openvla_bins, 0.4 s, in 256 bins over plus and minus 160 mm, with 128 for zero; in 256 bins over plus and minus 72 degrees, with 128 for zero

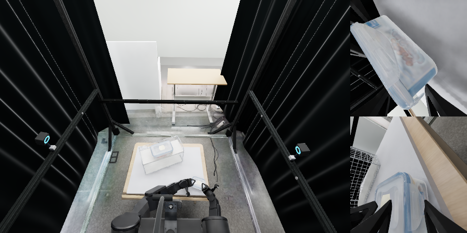R 262 630 1315, -29 -28 92, 56 73 40, 43. L 163 604 1342, 78 7 62, -59 40 70, 48. Camera 1412, 2 -71 -71

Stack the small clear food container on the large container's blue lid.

128 128 128 128 128 128 69 128 127 127 129 129 128 71
